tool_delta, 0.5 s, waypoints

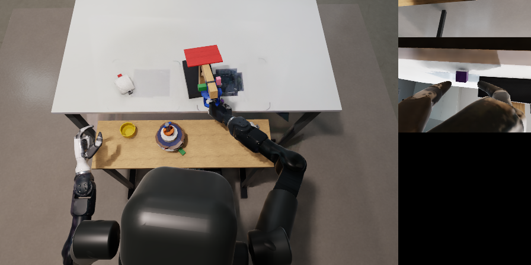R 100 1059 564, 22 51 83, -98 11 19, 35, tips -1 86 169, 6 141 174, -6 102 117, -26 105 118, -44 107 116. L -391 942 389, 62 -22 75, -78 -15 60, 31, tips -6 79 181, -5 133 185, 9 98 122, 27 101 123, 45 104 119. Camera 1085, 0 93 37, 100 0 0

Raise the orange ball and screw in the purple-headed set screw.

R503498512500500500498i500500500r500500500l500500500 L500500500500500500506t500501500i500499500
